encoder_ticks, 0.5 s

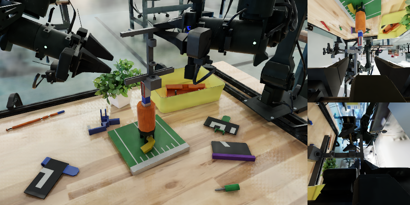R joints 20 86 53 35 67 -91, 21 -50 323, 72 69 0, 1 0 100, 8. L joints 27 83 58 -10 43 -155, 74 49 249, -35 -84 -41, 93 -38 -1, 63. Camera -391 168 452, 75 -37 -55, -45 -89 0
2279,3028,2649,2442,2806,1017,8,2361,2997,2712,1938,2541,290,63

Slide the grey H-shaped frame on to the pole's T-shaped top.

2256,3016,2640,2437,2776,1019,0,2361,2997,2712,1938,2541,290,64
